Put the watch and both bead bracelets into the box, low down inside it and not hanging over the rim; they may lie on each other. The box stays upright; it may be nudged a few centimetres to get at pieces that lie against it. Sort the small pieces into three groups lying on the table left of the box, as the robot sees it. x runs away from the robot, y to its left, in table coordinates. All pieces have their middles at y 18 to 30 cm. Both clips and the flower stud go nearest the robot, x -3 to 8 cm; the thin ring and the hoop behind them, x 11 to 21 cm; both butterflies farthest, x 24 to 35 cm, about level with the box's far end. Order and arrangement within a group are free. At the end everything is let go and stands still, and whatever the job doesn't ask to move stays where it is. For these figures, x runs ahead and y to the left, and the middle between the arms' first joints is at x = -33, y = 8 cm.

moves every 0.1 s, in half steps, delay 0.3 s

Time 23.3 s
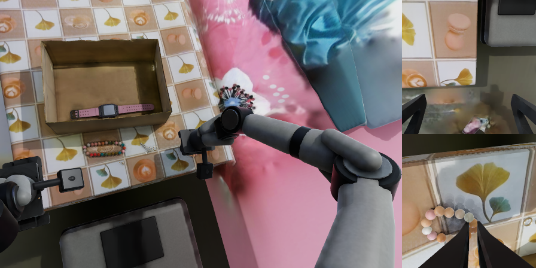C568 R541697293475596492406474480008e593584261 L457669255502600496528495404090e417581193

R464496489
R471496492
R485496495
R494496500
R498482501
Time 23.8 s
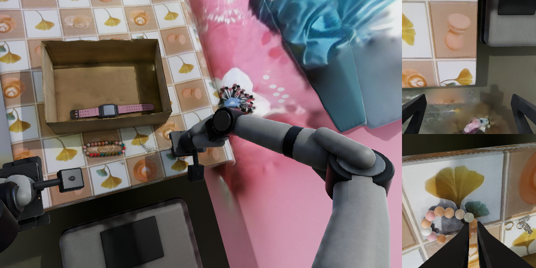C568 R535697291473596491406472479008e591585262 L457669255502600496528495404090e417581193

R499470502
R499474502
R501486502
R498494499
R497496497
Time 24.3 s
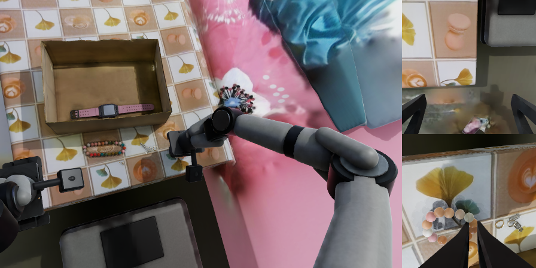C568 R535694292472596492406471479008e592584262 L457669255502600496528495404090e417581193

R497496495
R497496497
hold
hold
hold
